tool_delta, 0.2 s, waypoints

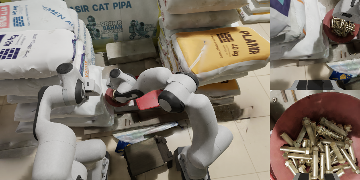R -122 1100 630, 4 99 13, -96 0 28, 17. L -301 829 440, 0 100 5, 100 0 2, 17. Camera 1302, -2 87 50, 100 2 0

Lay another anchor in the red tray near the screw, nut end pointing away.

R500498504496500500502 L499500500499500500501
